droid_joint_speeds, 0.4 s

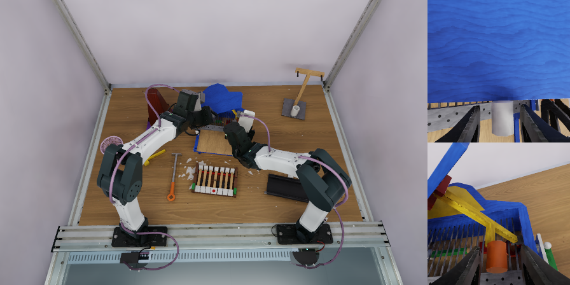R joints 43 100 56 13 43 35, 408 -79 158, 92 -7 -38, -15 -97 -20, 32. L joints -27 104 78 -16 18 -40, 426 30 171, 49 -60 -63, -11 -76 64, 33. Camera -146 26 968, 50 0 -87, -1 -100 -1

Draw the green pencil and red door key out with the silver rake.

[0.00, 0.00, -0.01, 0.01, 0.01, 0.00, 0.64, 0.00, 0.00, 0.00, 0.00, 0.00, 0.00, 0.63]
